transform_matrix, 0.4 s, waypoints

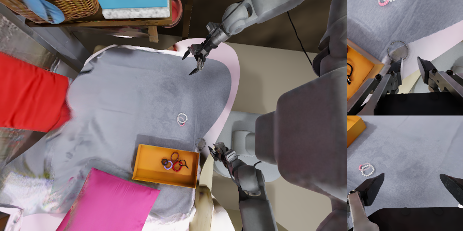R 417 -333 235, 55 33 -77, 50 -86 -1, 100. L 202 63 95, 26 -33 -91, -78 -62 0, 27. Camera 421 86 915, 3 -21 -98, -99 -15 0
right matrix: 0.665 0.502 0.552 0.417 0.382 -0.865 0.326 -0.333 0.641 -0.006 -0.767 0.235; gripper: 0.100
left matrix: 0.566 -0.782 0.261 0.202 -0.707 -0.623 -0.334 0.063 0.424 0.005 -0.906 0.095; gripper: 0.027

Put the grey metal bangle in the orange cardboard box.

right matrix: 0.667 0.502 0.551 0.417 0.381 -0.865 0.327 -0.333 0.641 -0.008 -0.768 0.235
left matrix: 0.569 -0.780 0.260 0.224 -0.705 -0.626 -0.334 0.035 0.423 0.007 -0.906 0.010; gripper: 0.026
